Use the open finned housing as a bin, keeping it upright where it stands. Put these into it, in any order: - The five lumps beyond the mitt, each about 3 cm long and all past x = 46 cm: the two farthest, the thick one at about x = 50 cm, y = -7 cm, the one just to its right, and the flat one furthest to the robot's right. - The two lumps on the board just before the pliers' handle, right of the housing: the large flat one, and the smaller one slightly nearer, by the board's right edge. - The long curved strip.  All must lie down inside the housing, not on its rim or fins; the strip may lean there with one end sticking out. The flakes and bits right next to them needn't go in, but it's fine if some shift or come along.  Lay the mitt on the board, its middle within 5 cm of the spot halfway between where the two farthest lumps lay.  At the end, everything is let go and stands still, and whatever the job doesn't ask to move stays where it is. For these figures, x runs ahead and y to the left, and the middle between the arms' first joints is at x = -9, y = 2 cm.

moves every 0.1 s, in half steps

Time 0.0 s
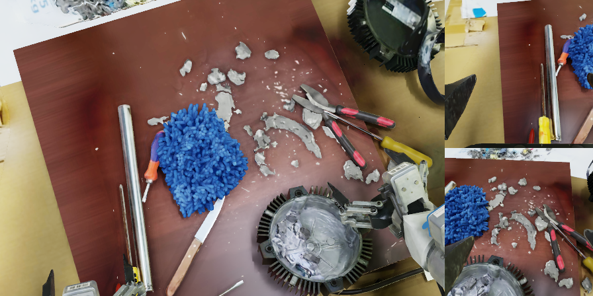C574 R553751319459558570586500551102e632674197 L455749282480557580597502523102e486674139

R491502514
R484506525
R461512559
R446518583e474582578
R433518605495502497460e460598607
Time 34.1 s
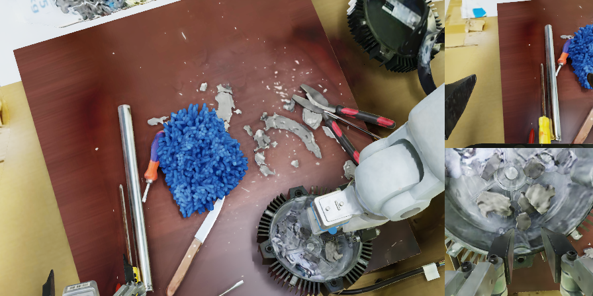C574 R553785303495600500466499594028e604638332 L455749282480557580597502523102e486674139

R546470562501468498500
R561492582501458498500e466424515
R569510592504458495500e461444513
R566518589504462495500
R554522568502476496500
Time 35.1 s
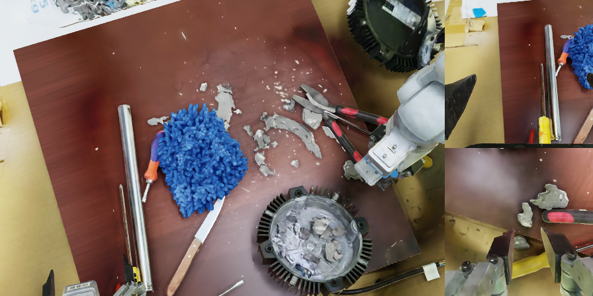C574 R570788327497600499434499575028e598626335 L455749282480557580597502523102e486674139

hold
hold
R502514496
R502524496
R499534497
R496538500
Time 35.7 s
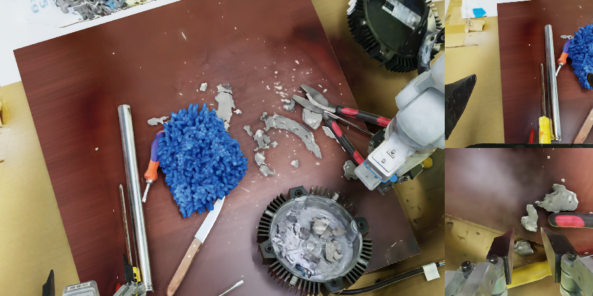C574 R571792326497600499433499574028e597630335 L455749282480557580597502523102e486674139

R496534500
R496528500
R495518502
R496512500
R495506502501500503472
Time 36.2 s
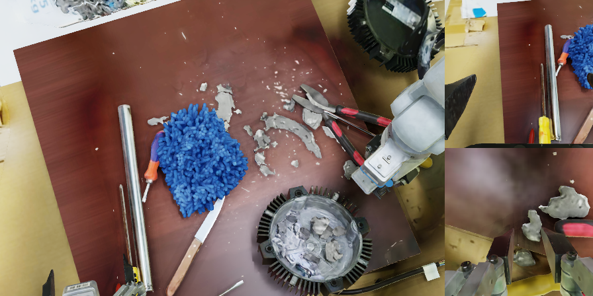C574 R571798326497600499433499574023e596636334 L455749282480557580597502523102e486674139

R495504502501500503472
R497502501500500500482
R499500502500502500484
R497500501500502500484
R497500501500500500484
hold
R496480498
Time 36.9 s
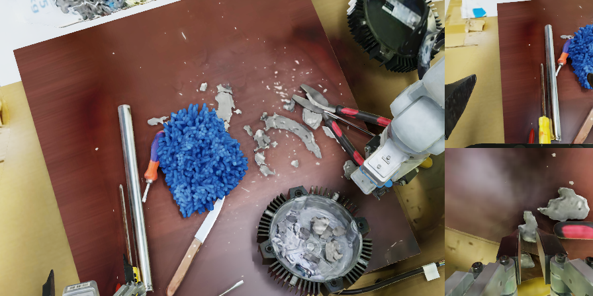C574 R571799326497600499433499574016e595636334 L455749282480557580597502523102e486674139

R495462497
R486440478500526500490
R478428458500550500490
R461438442500560504490
R455454441499564506490e575508478
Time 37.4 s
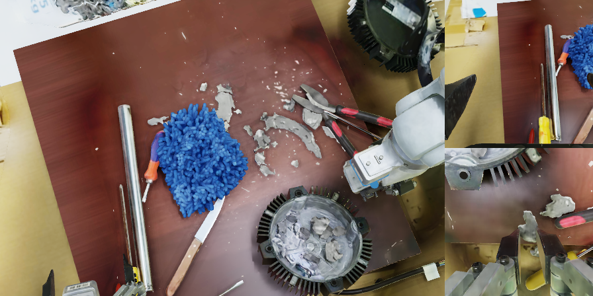C574 R567785319497600501464498593016e607629332 L455749282480557580597502523102e486674139

R457468436497566505490
R459474437498566504490
R456478433498564504490
R456482433498564504490e518538486
R455492430498556504490e491540496
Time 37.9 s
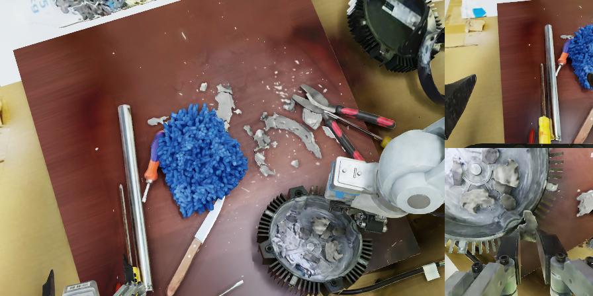C574 R560780306497600503519498598016e619637327 L455749282480557580597502523102e486674139

R456502433498546504490
R465524444496526503490
R475542459499508502490
R488538483
R497526492e473514505
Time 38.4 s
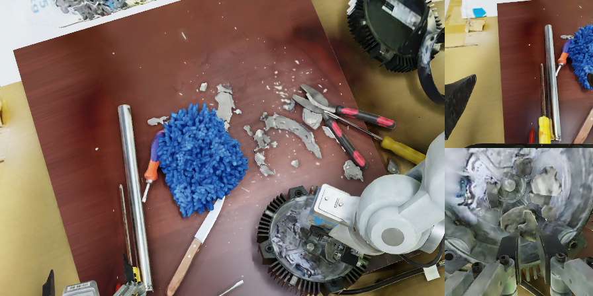C574 R553786294496600503540499592016e613649326 L455749282480557580597502523102e486674139

R496512503e481502507
R501504503
hold
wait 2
R502498501498500499514
R502498501498500499513
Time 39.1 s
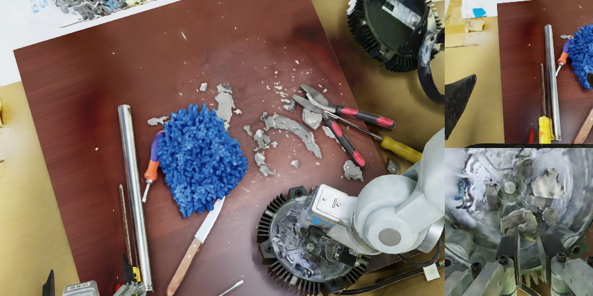C574 R552787294495600503540499592021e611649327 L455749282480557580597502523102e486674139

R501486507501500498510
R504472511501502498500
R508470530500522500500
R510472549499542502500
R511484561502554501521
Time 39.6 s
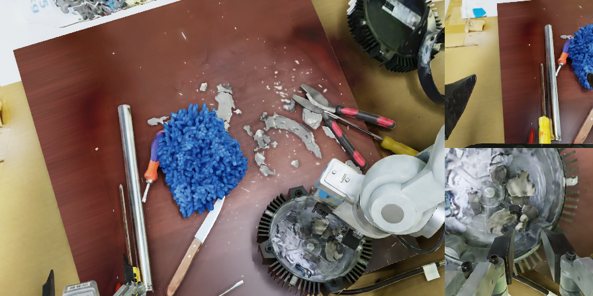C574 R555782299497600502553500585027e616645326 L455749282480557580597502523102e486674139

R510494562502560501521
R513504557500560500515
R516508556501560498505
R514510555503560499500
R515512553502562501500e530522474
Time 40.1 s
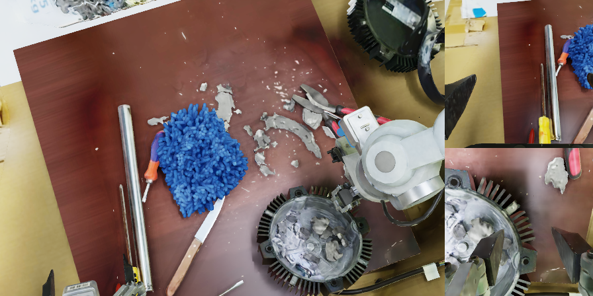C574 R558783313499600504592499539048e624646322 L455749282480557580597502523102e486674139

R517512552500556500500e527522475
R517514552498552499500
R513514552501538498500
R515516552503528499500
R511516534500514500500
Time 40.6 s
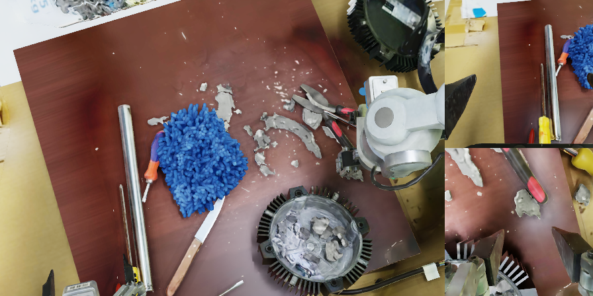C574 R562786324501600503600499505048e628649319 L455749282480557580597502523102e486674139

R506516520
R501510507
hold
hold
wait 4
R500512500
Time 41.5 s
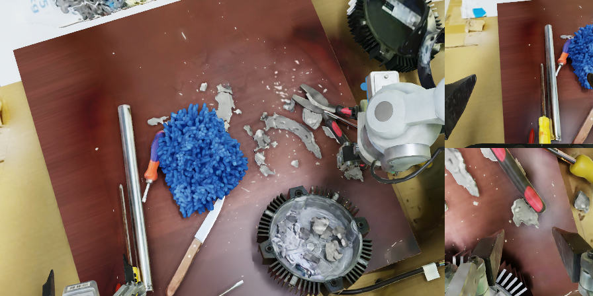C574 R562788327501600503600499504048e627651319 L455749282480557580597502523102e486674139

R500524500
R502534501
R505538503
R505534503
R508528502
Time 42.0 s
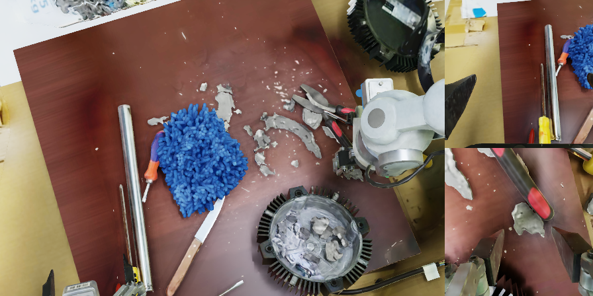C574 R562796327500600503600500504048e624655319 L455749282480557580597502523102e486674139

R505520503
R506514501
R504508500501500498460
R504504500501500498460
R504502502501500498462
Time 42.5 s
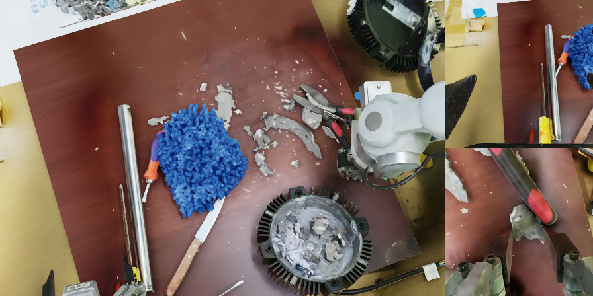C574 R562798327500600503600499503030e622656319 L455749282480557580597502523102e486674139

R504502502501500498470
R504502500500500500470e505506494
R504500500500500500470e507504494
R504500500
R504500500
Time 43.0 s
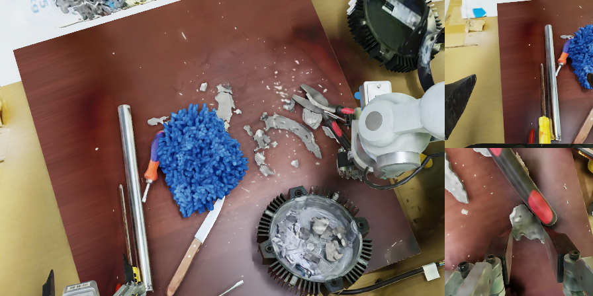C574 R562798327500600503600499503030e623657319 L455749282480557580597502523102e486674139

R504500500
R504500500
R504500500
hold
R503486499
R501470498
R491438491502490501490
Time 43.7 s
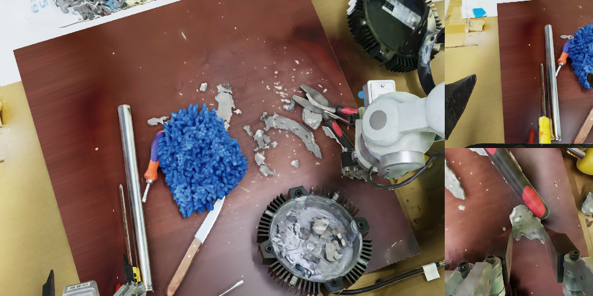C574 R563794326502600503600498504030e625655318 L455749282480557580597502523102e486674139

R484416483502478501490
R469424454501464503490
R459442432501458503490e510488498
R455472404499452502490e491514500
R448492396499450502490
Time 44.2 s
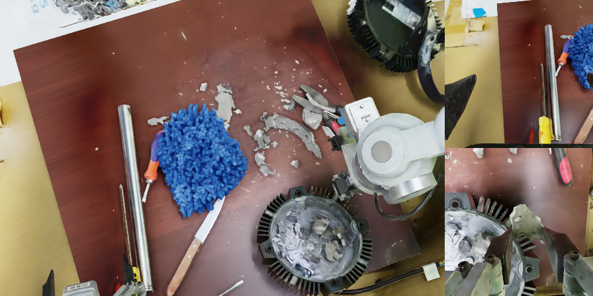C574 R557781316500600506594498534030e628650318 L455749282480557580597502523102e486674139

R453508398497462501490
R460514411497474501490
R473518434500486500490
R478518448e479540492
R488518470e489530490
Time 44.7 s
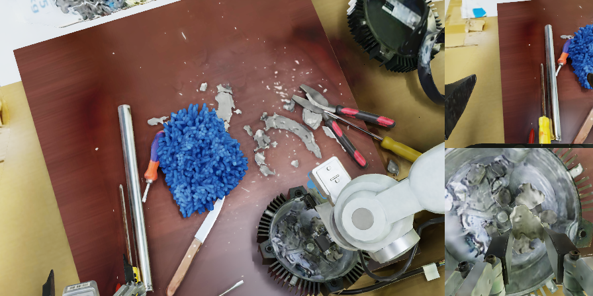C574 R548784296499600506585498553030e619658320 L455749282480557580597502523102e486674139

R490516484
R494508499
R496502500
R495500502
R495500502
R496500500
R496500500
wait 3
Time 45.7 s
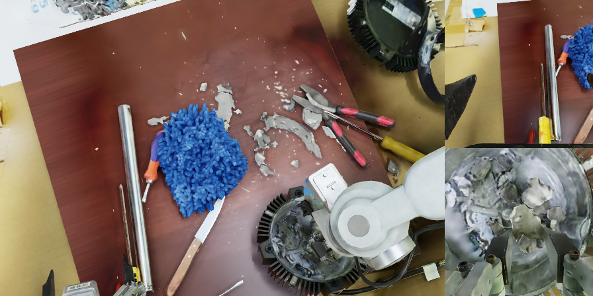C574 R547786294499600505585498553030e618661319 L455749282480557580597502523102e486674139

hold
R499498502500500500514
R499498502500500500513
R497492512500500500511
R497484521
R492482560502492505500
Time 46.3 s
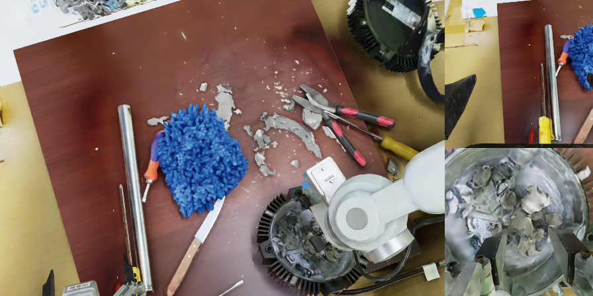C574 R546784297497600505584500554042e619659320 L455749282480557580597502523102e486674139

R489484590505480509500
R489490625515466511494
R490494630517456515494e531464499
R495500628518454517500e530468497
R493504627518454517500
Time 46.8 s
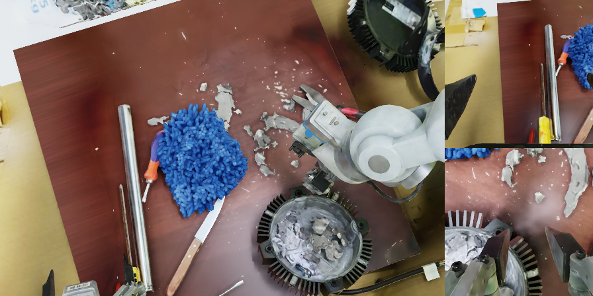C574 R540782323481597512562503579037e624650321 L455749282480557580597502523102e486674139

R496510615515460511500
R500514608512470508500
R496520584508482506500
R495526566505492503500
R496526536
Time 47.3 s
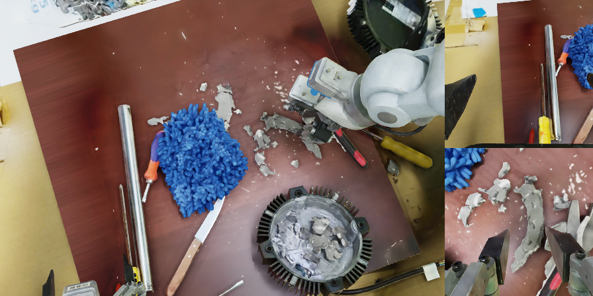C574 R537786347468594514540499592037e620647324 L455749282480557580597502523102e486674139

R500522518
R503512504
R502504501
hold
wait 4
R499512502
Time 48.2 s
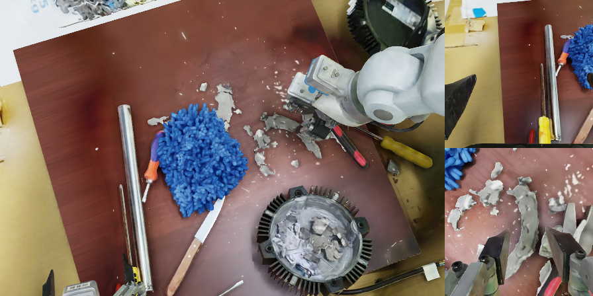C574 R536789349469594515540499592037e617649325 L455749282480557580597502523102e486674139

R497524507
R494534508
R494538513
R493532510
R494526508
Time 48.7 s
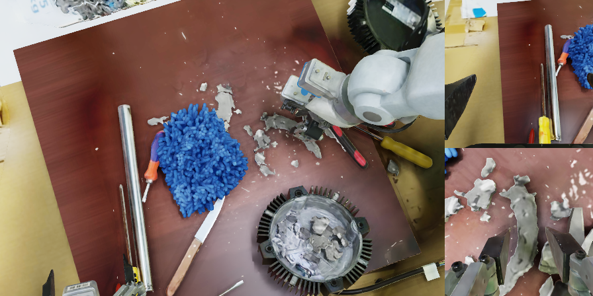C574 R535796350469594514540499592037e612654325 L455749282480557580597502523102e486674139

R494516504
R495510502
R496504503500500500463
R496502503500500500463
R499500502500500500474
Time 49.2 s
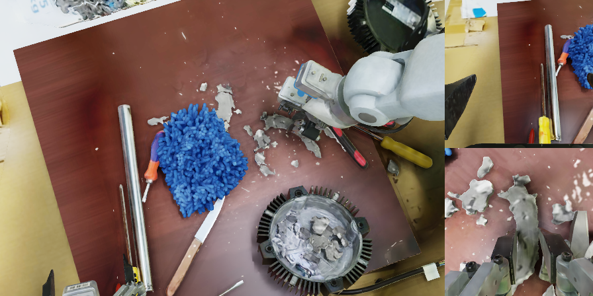C574 R534798351469594514539499592022e610655325 L455749282480557580597502523102e486674139

R500500500500502500478
R500500500500502500478
R500500500500500500478
R499484497
R500470496
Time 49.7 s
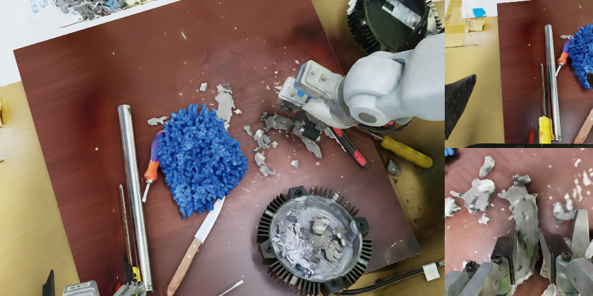C574 R534797350470594514539499592022e611654325 L455749282480557580597502523102e486674139

R504438473499498497490
R506418450496494494490
R504416411495486487490
R507426391493480481490
R510438372491476478490
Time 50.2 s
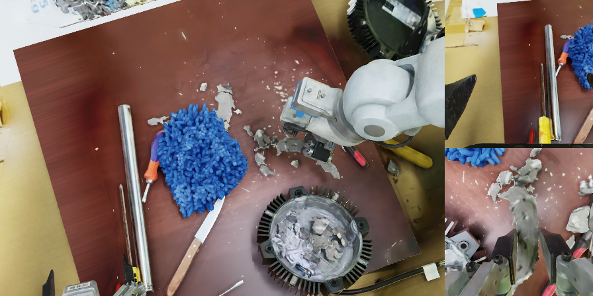C574 R538780332482598508530497595022e617644326 L455749282480557580597502523102e486674139

R513446374491476476490
R510466376492480481490
R506482384494482484490e456492519
R509516407496488489490e444504520
R506538430498490495490
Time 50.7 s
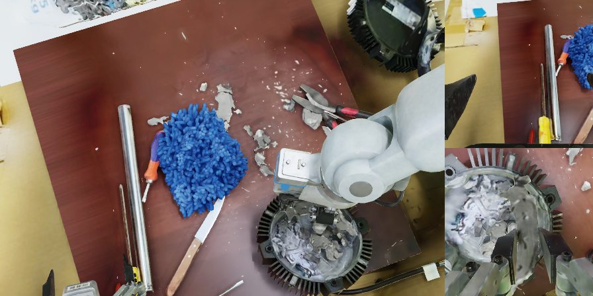C574 R540776306496600502515499599022e609643330 L455749282480557580597502523102e486674139

R511550463
R506552478
R504538497e455500512
R503526499e448484517
R503510508
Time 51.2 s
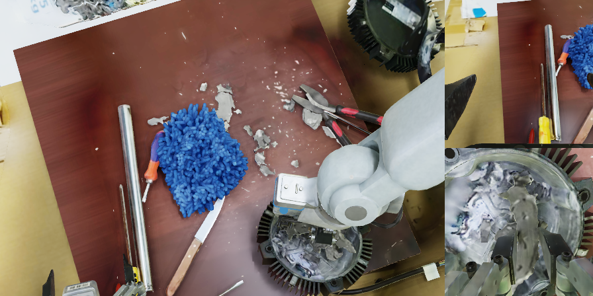C574 R541786302496600501514499599022e600646331 L455749282480557580597502523102e486674139

R504502506
hold
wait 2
R500498500500502500514
R500498500500502500513
R496486505500500500511e470470512
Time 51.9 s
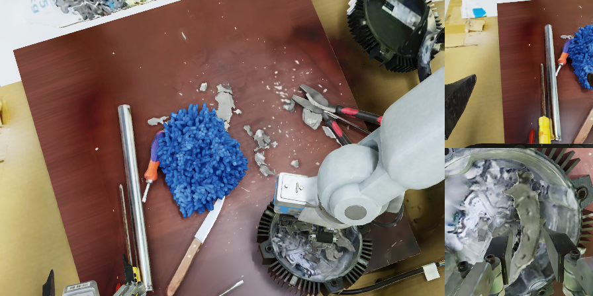C574 R542786302497600502514499599031e599645332 L455749282480557580597502523102e486674139

R490474506e461454517
R463462531503508504500
R442460548503520508500
R411464571508536515540
R401474584511548519540e488502501
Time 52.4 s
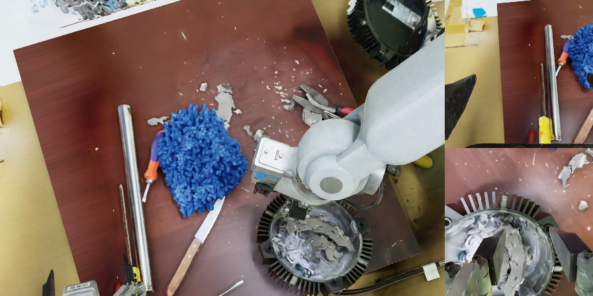C574 R529777312491599506534498594054e594639334 L455749282480557580597502523102e486674139

R398482580510552520540e485518499
R400486581511552519524
R409490572508544517513
R415494564507534514505
R433498553505522509500e479536492
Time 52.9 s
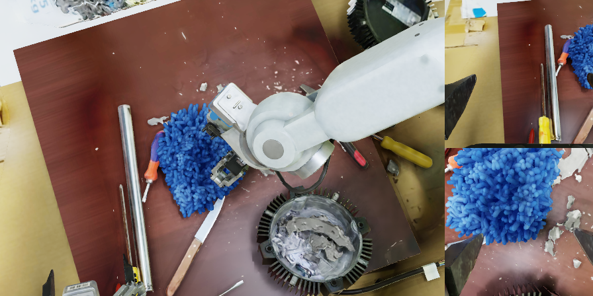C574 R506775330482597518567499574087e589645333 L455749282480557580597502523102e486674139

R445502541503510504500e481530493
R468508527
R478508518
R492506507
R496502500
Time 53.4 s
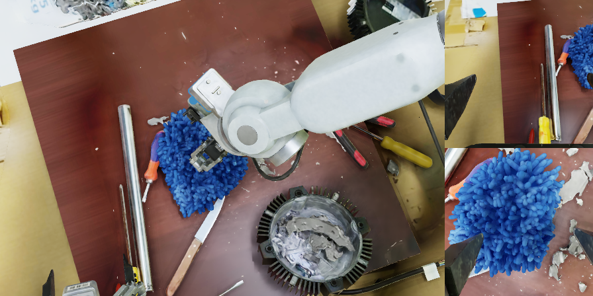C574 R500776336482596520569498572087e586649332 L455749282480557580597502523102e486674139

R497500496
hold
hold
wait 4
R496508503
R496516505
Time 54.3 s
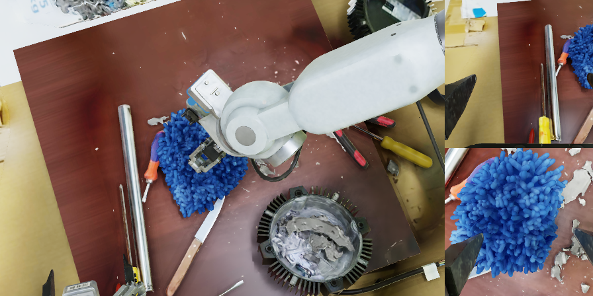C574 R500776335481596519569499572087e585649332 L455749282480557580597502523102e486674139

R491532509499502502500
R490544513
R493544514
R496540514
R498532513e494530488
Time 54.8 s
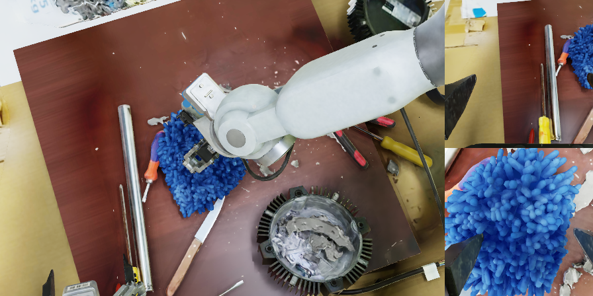C574 R497785337481596519570500571087e581654330 L455749282480557580597502523102e486674139

R498526508e499528488
R497516505
R497510505
R498504504502500501460
R501504503502500501460
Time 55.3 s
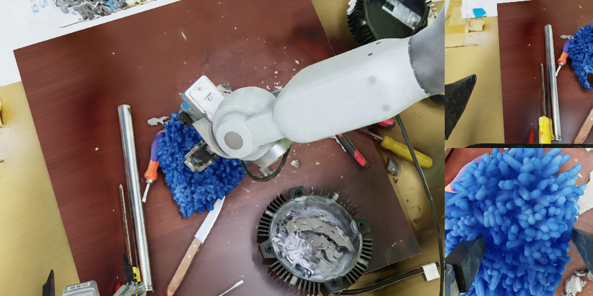C574 R497789338481596519570500571070e580658329 L455749282480557580597502523102e486674139

R501502503500500500460
R502502501501500498460
R502502501501500498460
R502500501500500500460
R502500501500500500460
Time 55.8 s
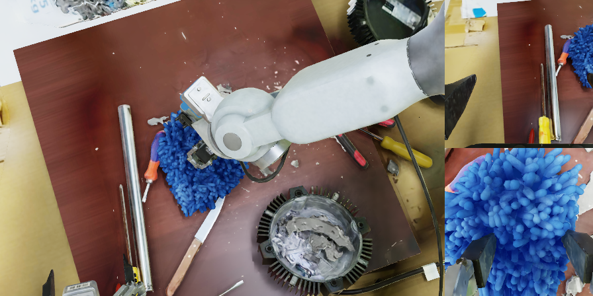C574 R496789338481596520570499571060e580658329 L455749282480557580597502523102e486674139

R502486501
R501472503
R501448521
R502434538
R506446580
